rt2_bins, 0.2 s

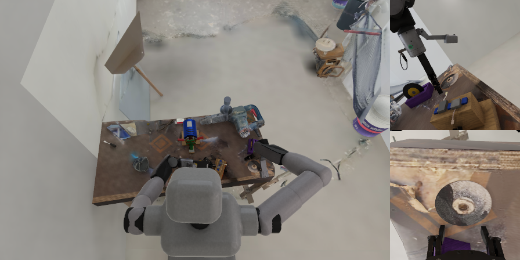R 436 -331 14, 19 3 -98, -15 99 0, 61. L 382 -87 37, 0 -97 -23, -84 12 -53, 0. Camera -120 -3 1292, 52 3 -85, 1 -100 -3

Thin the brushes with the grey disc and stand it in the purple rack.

0 122 127 128 128 128 128 36 128 128 128 128 128 128 255
